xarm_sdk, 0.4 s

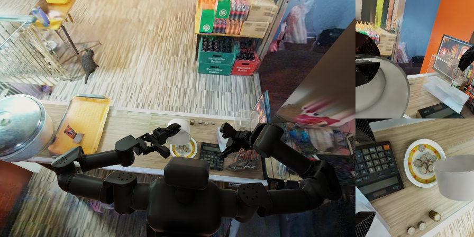R 328 -177 152, 20 45 -87, 92 -39 1, 105. L 408 54 186, 65 -70 -30, -40 2 -92, 9. Camera -113 21 1192, 50 3 -87, 8 -100 0
right.set_servo_cartesian([327.6, -177.1, 152.2, 179.6, -29.7, 67.0])
right.set_gripper_position(850)
left.set_servo_cartesian([408.0, 54.3, 186.1, -107.9, -15.8, -132.3])
left.set_gripper_position(76)

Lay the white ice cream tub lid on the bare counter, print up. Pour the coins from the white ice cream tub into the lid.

right.set_servo_cartesian([327.5, -177.0, 152.4, 179.6, -29.7, 67.0])
left.set_servo_cartesian([420.0, 107.2, 199.6, -121.0, -25.2, -127.4])
left.set_gripper_position(0)
